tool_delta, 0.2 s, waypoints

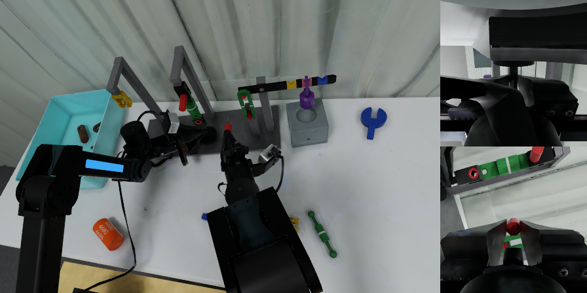R -130 548 353, -22 -5 97, 26 -97 1, 16. L -223 653 451, 93 14 33, -33 1 94, 13. Camera 705, -22 84 50, 97 26 0

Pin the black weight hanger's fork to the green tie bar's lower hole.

R501499500501500500484 L486499500500500500487
